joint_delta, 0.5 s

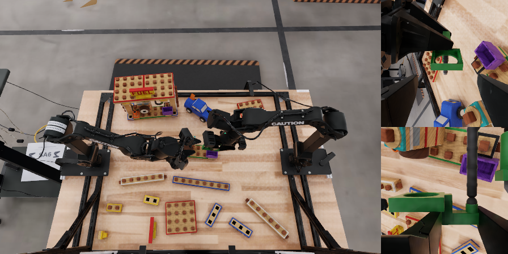R joints -7 92 72 -46 -11 79, 14 -87 159, -15 40 -90, 7 -91 -42, 31. L joints -7 92 57 3 -23 61, 12 -1 192, 30 -82 -49, -40 36 -84, 55. Camera -296 6 1050, 42 1 -91, 0 -100 -1

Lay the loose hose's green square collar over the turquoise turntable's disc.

R500500500500500500484 L510537522516507506499
